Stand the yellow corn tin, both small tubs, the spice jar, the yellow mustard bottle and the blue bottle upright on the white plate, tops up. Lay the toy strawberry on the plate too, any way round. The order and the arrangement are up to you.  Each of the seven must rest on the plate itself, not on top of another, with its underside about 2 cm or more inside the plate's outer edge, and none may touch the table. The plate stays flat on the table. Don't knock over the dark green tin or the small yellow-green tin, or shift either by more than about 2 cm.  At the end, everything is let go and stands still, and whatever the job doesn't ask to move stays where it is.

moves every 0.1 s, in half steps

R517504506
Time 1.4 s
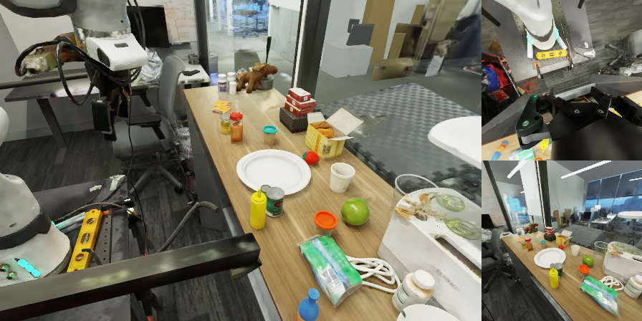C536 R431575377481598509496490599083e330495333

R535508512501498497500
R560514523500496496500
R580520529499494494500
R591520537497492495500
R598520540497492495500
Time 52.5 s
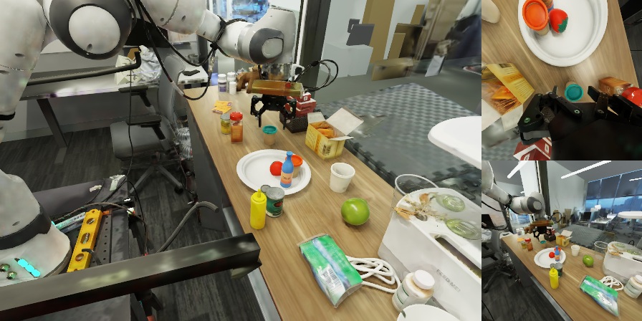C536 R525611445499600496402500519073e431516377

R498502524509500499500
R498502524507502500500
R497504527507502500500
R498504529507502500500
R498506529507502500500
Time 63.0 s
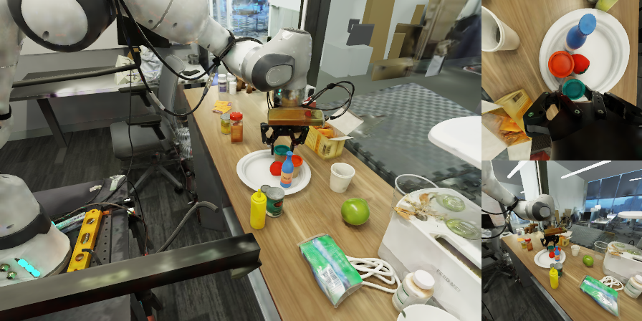C536 R530618418500600501400500502051e431510365

R495500491
R497500495
hold
hold
hold
hold
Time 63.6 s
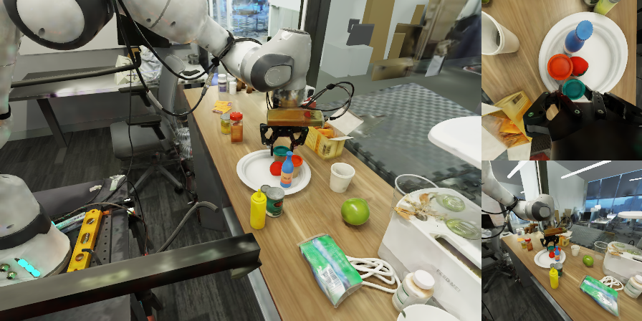C536 R530618417500600500400500502051e430509365

R499500503498500501515
R499498503498500501515
R499498503498500501515
R501498502498500501510
hold
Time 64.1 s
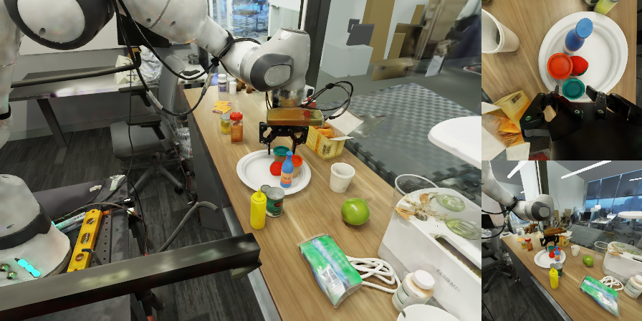C536 R530618417500600500400500501066e430509365

hold
R502480499
R503462501
R494436510503500501500
R487418522504498500500
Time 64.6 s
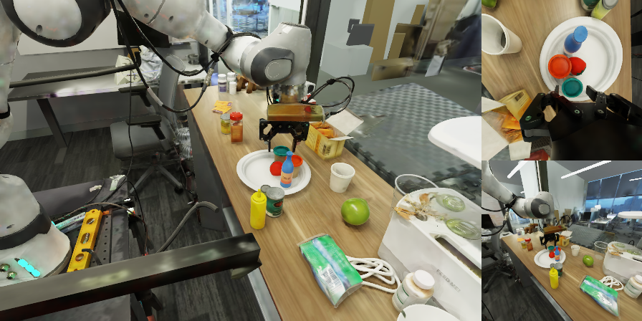C536 R529614417500600499400500501066e429508365

R469424542505496501500
R451438559508494502500
R439456570509494504500
R433468572509494504500
R430474567509496504500
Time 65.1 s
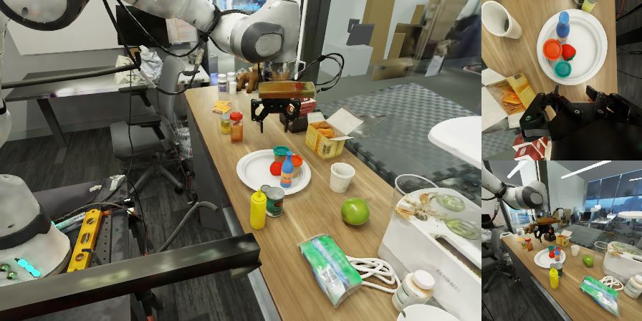C536 R523603427501600501400501496066e424503366

R429472565509496504500
R428472563509496504500
R428470563509498504500
R429474565509498504500
R429476565511498503500
